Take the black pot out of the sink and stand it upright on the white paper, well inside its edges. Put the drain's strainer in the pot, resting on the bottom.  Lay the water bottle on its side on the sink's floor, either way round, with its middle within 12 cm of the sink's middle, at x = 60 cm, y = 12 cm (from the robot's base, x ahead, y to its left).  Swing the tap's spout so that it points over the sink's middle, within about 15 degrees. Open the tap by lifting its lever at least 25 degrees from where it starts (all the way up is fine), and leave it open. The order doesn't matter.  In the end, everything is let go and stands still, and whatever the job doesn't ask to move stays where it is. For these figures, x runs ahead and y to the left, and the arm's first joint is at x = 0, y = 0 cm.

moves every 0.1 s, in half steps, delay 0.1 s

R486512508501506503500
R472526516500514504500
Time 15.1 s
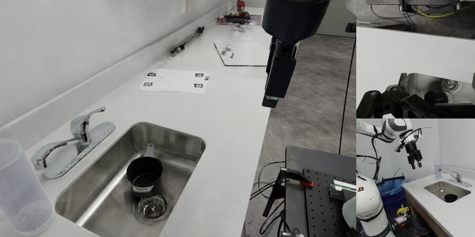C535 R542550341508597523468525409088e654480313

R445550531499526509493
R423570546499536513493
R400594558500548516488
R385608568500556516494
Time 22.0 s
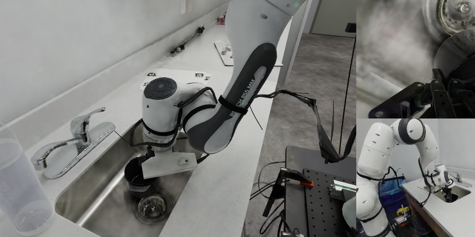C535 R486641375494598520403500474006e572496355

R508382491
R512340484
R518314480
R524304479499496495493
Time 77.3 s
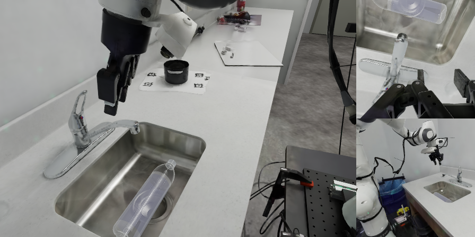C535 R471557342473596503485499401050e606474330

R548470484503496495533
R533492491503496495524
R521504496500496496516
R516508496500496496507
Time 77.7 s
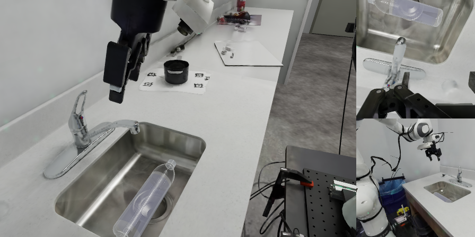C535 R476550340473596504484499401084e612473326

R516506496
R514504496
R514502496
R511500497
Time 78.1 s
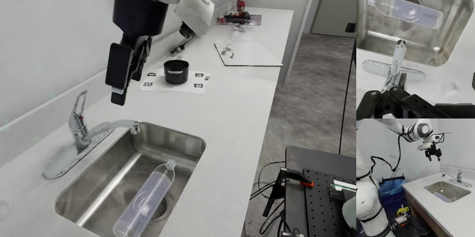C535 R477551340474597503486500401088e613473326

R508498498
R505498499
hold
hold
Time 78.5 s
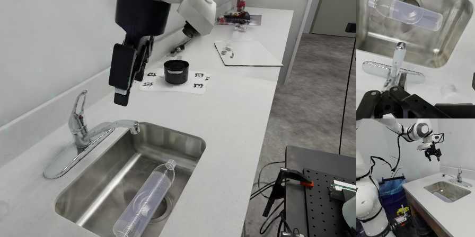C535 R478551339475597503486500401088e613473326

hold
hold
hold
hold
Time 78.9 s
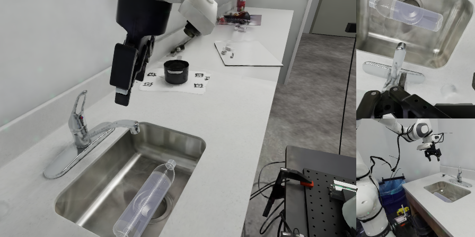C535 R478551339475597504486500401088e614473326

hold
hold
hold
hold
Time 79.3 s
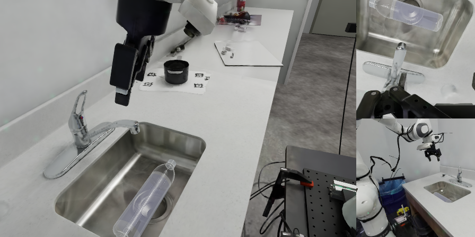C535 R478551339475597504486500401088e614473326

hold
hold
hold
hold
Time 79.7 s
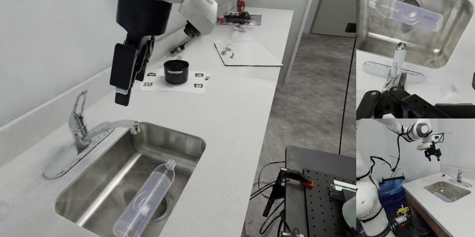C535 R478551339475597504486500401088e614473326

done
